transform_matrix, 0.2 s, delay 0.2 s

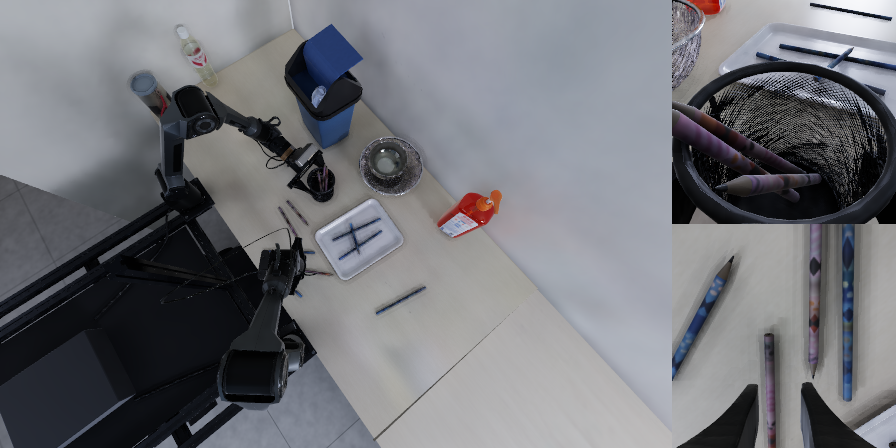R 152 -122 60, 4 3 -100, 71 70 5, 25. L 373 64 67, 23 -88 -41, -97 -26 0, 86. Camera 191 -265 911, 16 21 -97, 79 -61 0
right matrix: -0.704 0.709 0.040 0.152 0.710 0.704 0.027 -0.122 -0.010 0.047 -0.999 0.060; gripper: 0.025
left matrix: 0.108 -0.967 0.231 0.373 -0.399 -0.255 -0.881 0.064 0.911 0.003 -0.413 0.067; gripper: 0.086

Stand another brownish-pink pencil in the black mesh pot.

right matrix: -0.715 0.699 0.007 0.147 0.699 0.715 -0.002 -0.124 -0.006 0.003 -1.000 0.053; gripper: 0.026
left matrix: 0.108 -0.967 0.232 0.373 -0.398 -0.256 -0.881 0.063 0.911 0.003 -0.412 0.067; gripper: 0.070
